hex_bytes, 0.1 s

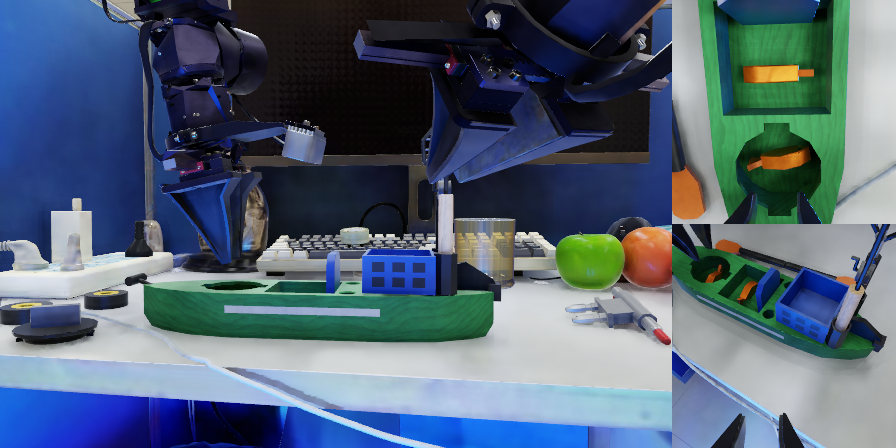R 67 -20 289, -30 58 75, 93 0 38, 17. L -94 38 452, 21 98 1, -12 4 -99, 20. Camera 111, 0 4 100, 100 0 0

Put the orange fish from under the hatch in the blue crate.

800800800800800800D16800807806829811723C59
